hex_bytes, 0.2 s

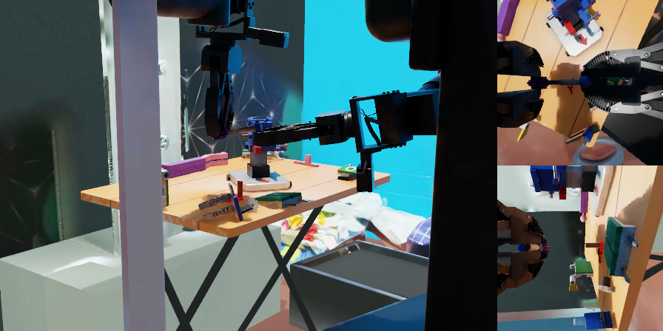R 27 184 1198, -94 19 28, -29 0 -96, 11. L -58 173 1222, -5 100 2, -30 0 -95, 20. Camera 311, 0 20 98, 100 0 0

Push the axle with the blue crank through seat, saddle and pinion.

7FD7FB7C0800800800FFF800800800800800800FFF
